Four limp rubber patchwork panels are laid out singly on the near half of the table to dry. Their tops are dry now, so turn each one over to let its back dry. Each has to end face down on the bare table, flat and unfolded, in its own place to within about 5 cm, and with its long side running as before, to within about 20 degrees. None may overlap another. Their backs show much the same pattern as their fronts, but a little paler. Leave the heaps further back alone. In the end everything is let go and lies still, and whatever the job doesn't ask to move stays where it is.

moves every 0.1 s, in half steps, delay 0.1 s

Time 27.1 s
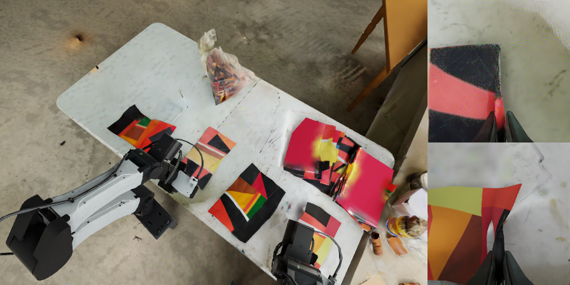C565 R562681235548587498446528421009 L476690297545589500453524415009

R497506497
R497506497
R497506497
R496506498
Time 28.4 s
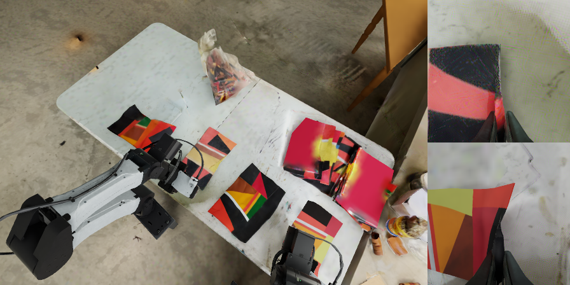C565 R560679233547588501444531423009 L476691297545589499453523415009

R481512489498500510500
R484508493498500510500
R485508494499500508500
R487508493499500508500
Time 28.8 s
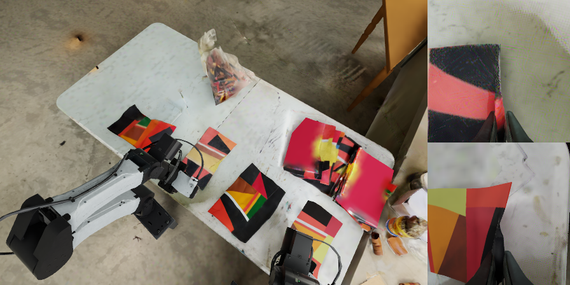C565 R559680232547588500444530423009 L476691297545589499453523415009

R487508493499500508500
R488506494499500508500
R492504496498500507500
R496502498
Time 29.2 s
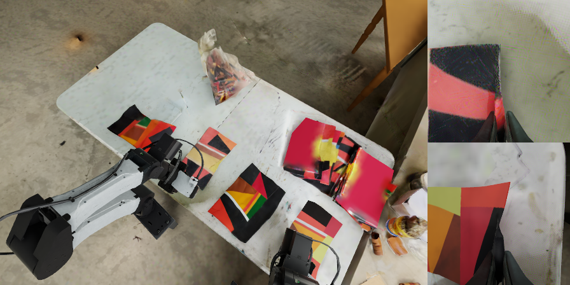C565 R558681231544590500443528423009 L476690297545589499453523415009

hold
hold
hold
hold
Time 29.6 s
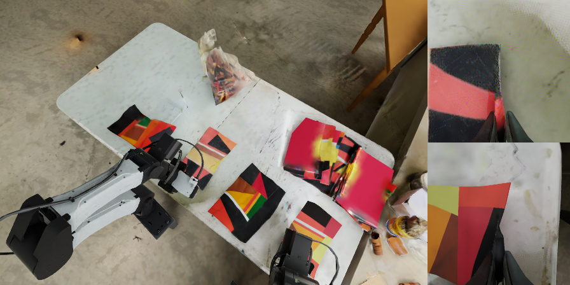C565 R557681231543590500443527422009 L476690297545589499453523415009

R503498503
R503498503
R503496503
R503496503
R503496503
R496512495497500503500
R491524489492500506500
R487532484489500509500
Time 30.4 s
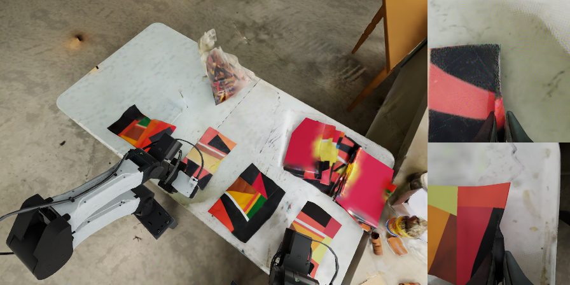C565 R557682231542591499443525422009 L476690297545589499453523415009

R486534483489500509500
R489534486491500508500
R492532491495500507500
R495530494495500507500
